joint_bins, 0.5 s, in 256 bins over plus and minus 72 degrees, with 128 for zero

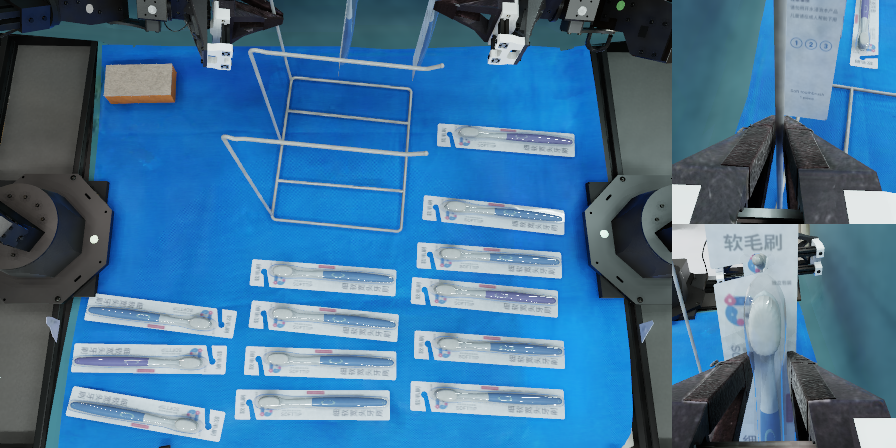R joints -57 -1 42 -64 -62 44, 256 -111 239, 9 100 -2, 100 -9 -3, 18. L joints 57 5 37 76 -52 -48, 274 104 175, 8 -96 -25, -100 -8 -1, 2. Camera -162 28 768, 24 -1 -97, 0 -100 1

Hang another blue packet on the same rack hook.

131 131 127 131 129 125 18 128 128 128 128 128 128 0
